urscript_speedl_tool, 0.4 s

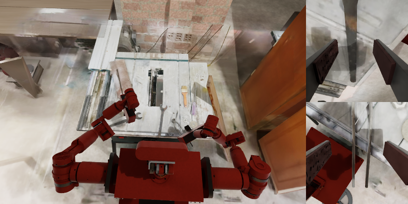R 212 1097 364, -17 94 30, 87 1 49, 71. L -165 1105 477, -16 98 -7, 38 0 -92, 47. Camera 1156, 1 88 48, 100 -1 0

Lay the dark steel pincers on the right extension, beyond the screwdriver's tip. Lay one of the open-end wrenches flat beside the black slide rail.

speedl(in_tool([0.001, 0.003, -0.001, 0.00, 0.00, 0.01]), a=5) # right
rq_move(65) # right
speedl(in_tool([-0.006, -0.002, 0.003, -0.01, -0.01, -0.02]), a=5) # left
rq_move(132) # left
